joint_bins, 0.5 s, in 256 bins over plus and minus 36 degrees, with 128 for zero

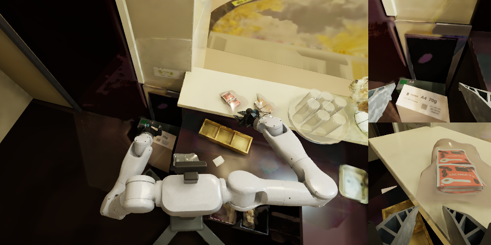R joints -37 8 24 -112 78 18 21, 448 -296 258, 68 48 -56, 57 -82 0, 30. L joints 98 -55 -81 -125 -51 52 29, 450 201 134, 78 -10 -61, -14 -99 -2, 83. Camera -126 34 1279, 46 -2 -89, -4 -100 0

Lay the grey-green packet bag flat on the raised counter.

128 139 126 124 130 123 133 93 128 128 128 128 128 128 128 255
